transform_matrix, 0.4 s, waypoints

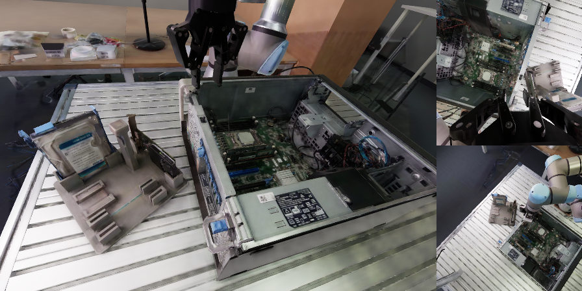R 360 -170 239, 0 0 -100, 31 -95 0, 45. Camera 688 -268 414, -64 28 -72, 29 95 12
matrix: 0.951 0.310 0.000 0.360 0.310 -0.951 -0.001 -0.170 0.000 0.000 -1.000 0.239; gripper: 0.045

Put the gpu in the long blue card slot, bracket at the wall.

matrix: 0.852 0.523 0.000 0.377 0.523 -0.852 0.000 -0.280 0.000 0.000 -1.000 0.176
